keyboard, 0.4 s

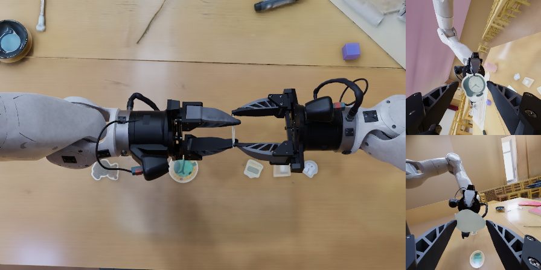R 59 646 156, -100 0 0, 0 26 97, 59. L 43 636 154, 100 2 -1, -2 94 -35, 58. Camera 858, 0 97 23, 100 0 0

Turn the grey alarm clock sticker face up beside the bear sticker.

R> a1 r2 x11 L> f1 s1 x21
